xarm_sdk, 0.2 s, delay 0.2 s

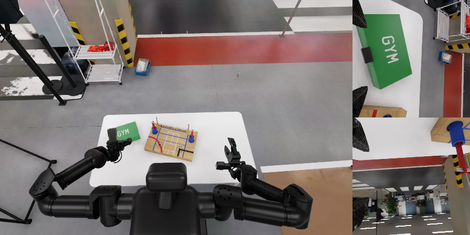R 428 -385 207, 96 9 -26, 27 -6 96, 80. L 473 332 180, 71 7 -70, 9 -100 -1, 95. Camera -108 -42 1327, 55 -1 -84, -2 -100 -1
right.set_servo_cartesian([427.9, -385.1, 206.9, 105.1, -4.9, 94.1])
right.set_gripper_position(715)
left.set_servo_cartesian([473.0, 332.5, 180.2, -179.5, -45.9, 4.8])
left.set_gripper_position(850)

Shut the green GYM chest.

finish()
